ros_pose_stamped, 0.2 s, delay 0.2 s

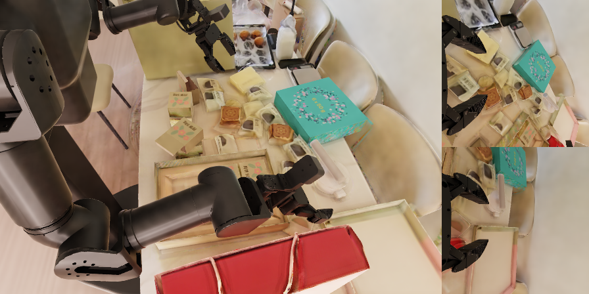R 558 -227 169, 82 13 -56, 14 -99 -2, 87. L 407 349 188, 55 -26 -79, -53 -84 -10, 97. Camera 243 -513 838, 9 59 -80, 99 -15 0
right_pose: {position: {x: 0.5578, y: -0.2269, z: 0.1693}, orientation: {x: -0.881, y: -0.059, z: -0.467, w: 0.043}}
right_gripper: {position: 0.0872}
left_pose: {position: {x: 0.4070, y: 0.3488, z: 0.1883}, orientation: {x: 0.904, y: -0.279, z: 0.321, w: 0.046}}
left_gripper: {position: 0.0966}

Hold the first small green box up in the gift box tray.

right_pose: {position: {x: 0.5401, y: -0.2305, z: 0.1566}, orientation: {x: -0.924, y: -0.064, z: -0.376, w: 0.032}}
right_gripper: {position: 0.0696}
left_pose: {position: {x: 0.3522, y: 0.3624, z: 0.1772}, orientation: {x: 0.897, y: -0.383, z: 0.216, w: 0.030}}
left_gripper: {position: 0.0872}
